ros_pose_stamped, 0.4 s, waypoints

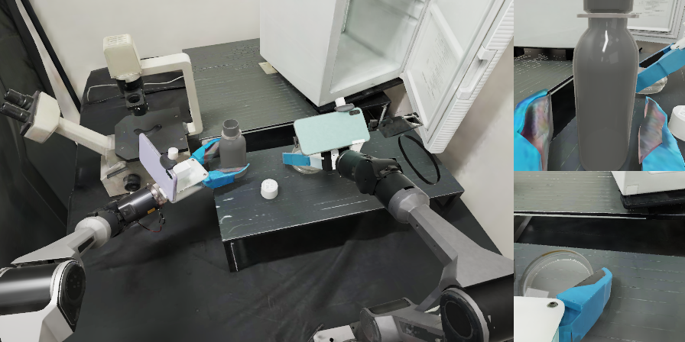R 410 -276 172, 82 -3 -57, -4 -100 0, 108. L 438 -92 203, 31 -95 0, -95 -31 1, 74. Camera -115 31 776, 63 -20 -75, -31 -95 -1
right_pose: {position: {x: 0.4101, y: -0.2762, z: 0.1722}, orientation: {x: 0.886, y: -0.018, z: 0.463, w: 0.010}}
right_gripper: {position: 0.1082}
left_pose: {position: {x: 0.4378, y: -0.0917, z: 0.2032}, orientation: {x: 0.573, y: -0.412, z: 0.572, w: 0.418}}
left_gripper: {position: 0.0745}

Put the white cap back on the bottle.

right_pose: {position: {x: 0.3809, y: -0.2634, z: 0.2240}, orientation: {x: 0.886, y: 0.002, z: 0.464, w: -0.001}}
right_gripper: {position: 0.1030}
left_pose: {position: {x: 0.4378, y: -0.0917, z: 0.2031}, orientation: {x: 0.573, y: -0.412, z: 0.572, w: 0.418}}
left_gripper: {position: 0.0751}
